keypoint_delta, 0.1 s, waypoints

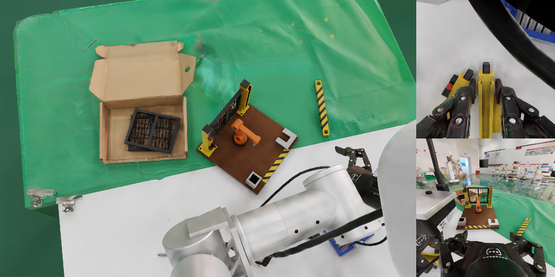R 282 898 243, -60 57 56, 68 0 74, 119. L 214 963 91, -2 100 -2, 69 0 -73, 27. Camera 988, 0 94 33, 100 0 0

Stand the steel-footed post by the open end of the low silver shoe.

R499500499501500504504499502 L499507500499500504506500497
